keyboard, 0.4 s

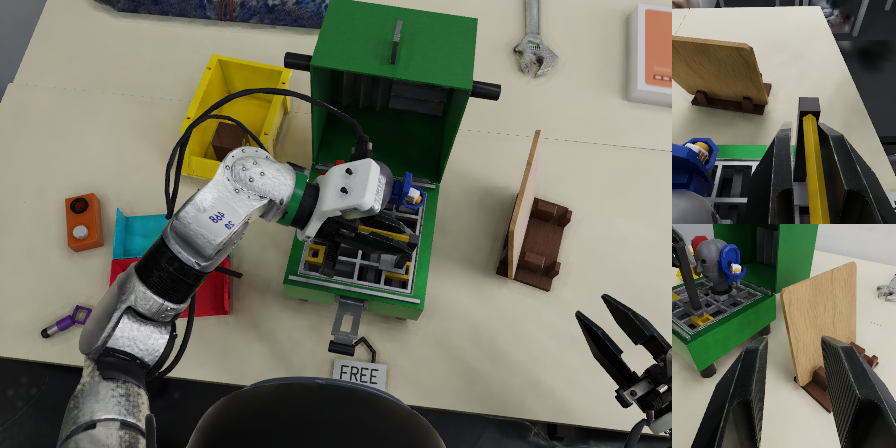R 258 509 124, -47 16 87, 88 1 48, 26. L 70 511 203, 91 37 -19, -19 -3 -98, 10. Camera 683, 0 92 40, 100 0 0

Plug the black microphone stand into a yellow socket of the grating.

L> d1 f3 w1 k1 l4 x10
